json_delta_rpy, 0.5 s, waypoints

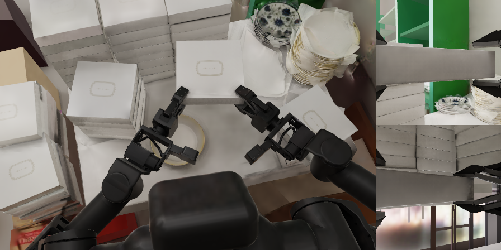R 415 -172 283, 78 63 0, 0 0 100, 56. L 433 -14 283, 81 -59 0, 0 0 -100, 43. Camera 21 22 1103, 36 -4 -93, -12 -99 0

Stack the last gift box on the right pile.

{"right": {"position": {"x": 1.4, "y": 1.5, "z": 0.2}, "rotation": {"roll": 0.2, "pitch": -0.1, "yaw": 0.3}, "grip": 0.20}, "left": {"position": {"x": 1.3, "y": 0.8, "z": 1.2}, "rotation": {"roll": -0.1, "pitch": -0.2, "yaw": 0.3}, "grip": 0.21}}
